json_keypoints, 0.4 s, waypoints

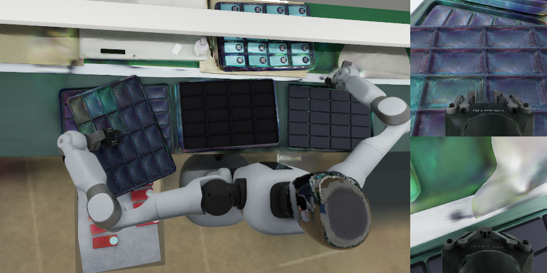R 536 -562 10, 13 -31 -94, -34 -91 25, 0. L 239 600 36, 20 -48 -85, -92 -38 -1, 35. Camera 124 387 1376, 8 -16 -98, -1 -99 15
{"right": {"points": [520.9, -525.0, 122.7, 539.3, -552.8, 7.0, 532.5, -570.9, 12.0]}, "left": {"points": [214.8, 657.3, 138.1, 214.0, 589.4, 35.4, 264.7, 610.5, 35.7]}}

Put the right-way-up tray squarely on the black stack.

{"right": {"points": [520.7, -525.1, 122.7, 539.1, -553.0, 7.0, 532.2, -571.1, 12.0]}, "left": {"points": [213.0, 659.0, 131.7, 212.0, 591.8, 28.7, 261.5, 612.3, 28.7]}}
